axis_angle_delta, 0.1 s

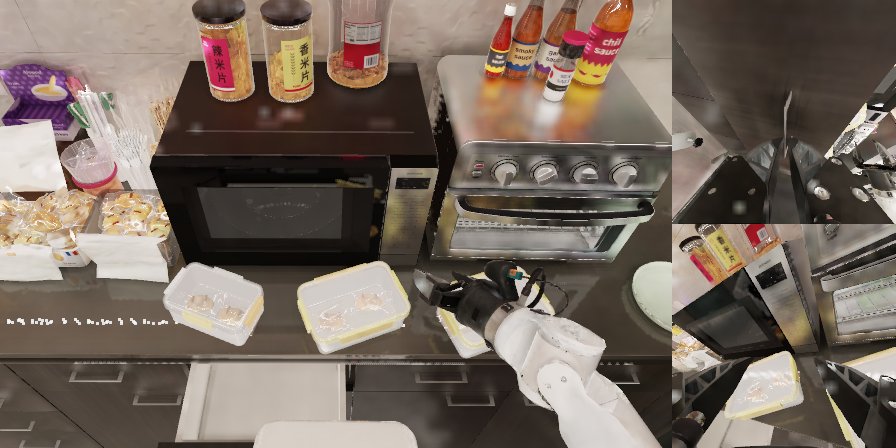R 470 -169 197, 81 42 -41, 23 -87 -43, 76. L 219 137 -111, 81 -54 -22, 26 1 96, 3. Camera 0 3 854, 66 1 -75, 2 -100 1

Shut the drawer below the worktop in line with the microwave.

right position: 0.0 0.0 0.0; rotation: -0.11 -0.87 -0.47 0.1; gripper: 7.5
left position: 3.2 0.0 0.0; rotation: 0.34 -0.68 0.65 0.2; gripper: 0.0
